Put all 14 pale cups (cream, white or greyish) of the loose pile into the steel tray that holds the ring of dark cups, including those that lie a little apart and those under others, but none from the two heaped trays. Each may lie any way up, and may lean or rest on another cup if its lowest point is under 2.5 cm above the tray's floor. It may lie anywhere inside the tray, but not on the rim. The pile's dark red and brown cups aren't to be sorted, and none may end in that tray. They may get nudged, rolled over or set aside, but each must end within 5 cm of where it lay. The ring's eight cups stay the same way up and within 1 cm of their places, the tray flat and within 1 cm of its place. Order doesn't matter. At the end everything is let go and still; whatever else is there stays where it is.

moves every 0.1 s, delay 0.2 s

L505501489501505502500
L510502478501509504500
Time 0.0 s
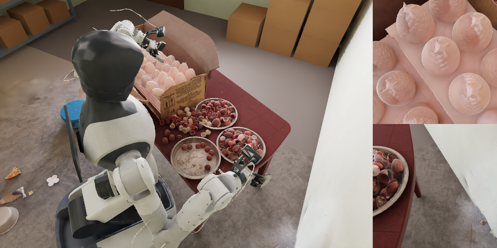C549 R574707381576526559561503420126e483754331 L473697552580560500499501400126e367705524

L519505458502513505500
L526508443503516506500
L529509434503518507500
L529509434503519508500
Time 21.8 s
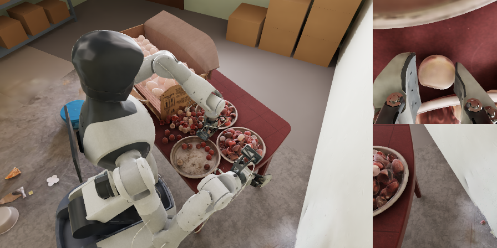C549 R574707381576526559561503420126e483754331 L534777477496600504418494557029e477663485

L500500501500500500482
hold
hold
L500494500
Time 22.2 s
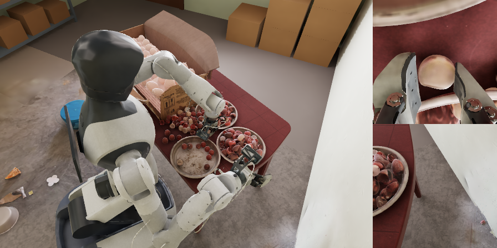C549 R574707381576526559561503420126e483754331 L534777478496600505418494557029e476661483

L500487500
L501471499
L501459498
L503462498e490474490
L502471498e492481488
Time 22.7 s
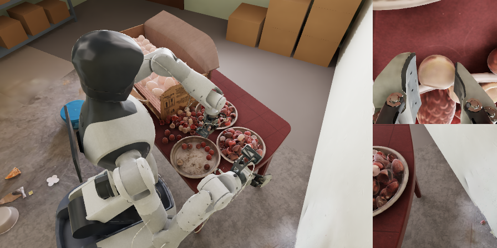C549 R574707381576526559561503420126e483754331 L534766478496600505418494557029e475656482

L500486500
L500495501
hold
hold
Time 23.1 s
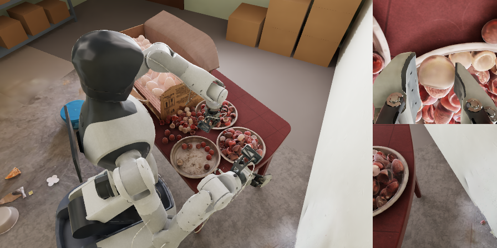C549 R574707381576526559561503420126e483754331 L535759477497600505418494557029e472650480

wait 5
L491499492500494500490
L483497483500489499490
L467495467500486499490
L455494456500484499490
L447497450500483499490
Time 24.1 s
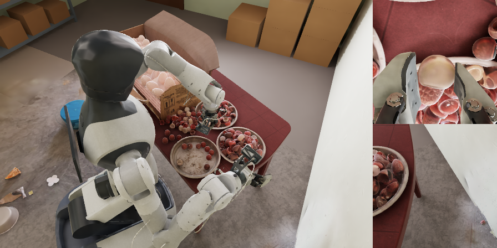C549 R574707381576526559561503420126e483754331 L528758470497600503410496543028e469645476

L447499452500481499490
L447501454501481499490e481480482
L448501454501481499490e484485494
L453510454498483500490
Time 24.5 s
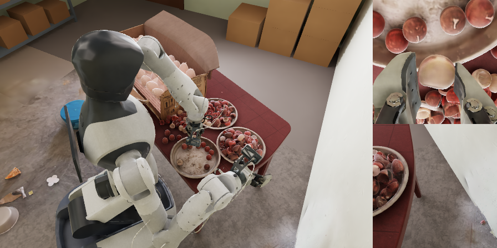C549 R574707381576526559561503420126e483754331 L507758450499600503401498514028e461635464

L462518463499485499490
L476526479500486500490e516516506
L487530491500489500490e526525519
L492525492498493501514
